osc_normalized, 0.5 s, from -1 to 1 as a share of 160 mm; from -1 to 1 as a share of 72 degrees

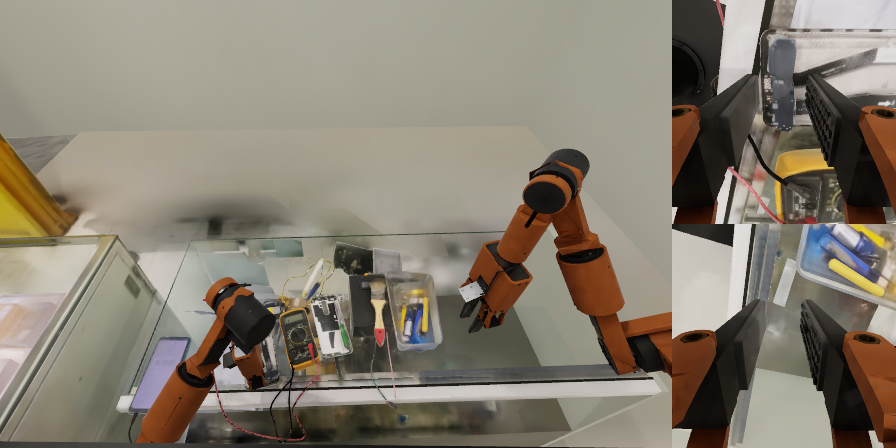R 375 -269 241, -1 -1 -100, 97 25 -1, 24. L 319 168 90, 0 0 -100, 96 29 0, 32. Base. Camera 59 1 830, 70 0 -71, 1 -100 0

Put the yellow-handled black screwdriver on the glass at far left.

[0.000, 0.000, 0.000, 0.000, 0.000, 0.000, 0.28, 0.450, 0.453, 0.151, -0.005, -0.004, -0.154, 0.33, 0.000, 0.000, 0.000]
